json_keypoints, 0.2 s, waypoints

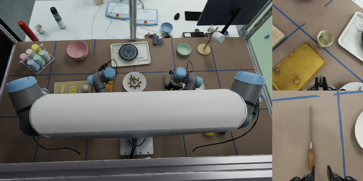R 352 -302 142, 0 0 -100, -9 -100 0, 30. L 479 197 145, 35 9 -93, 63 -76 16, 12. Camera -165 23 1438, 37 -2 -93, -4 -100 1
{"right": {"points": [351.9, -302.0, 261.6, 354.4, -277.2, 141.6, 349.8, -326.7, 141.6]}, "left": {"points": [437.2, 185.9, 256.6, 489.7, 184.8, 147.6, 469.3, 209.4, 142.3]}}

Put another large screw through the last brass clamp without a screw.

{"right": {"points": [351.9, -301.9, 261.5, 354.4, -277.2, 141.5, 349.8, -326.7, 141.5]}, "left": {"points": [455.3, 159.0, 231.5, 496.6, 143.7, 119.4, 481.5, 155.7, 114.0]}}
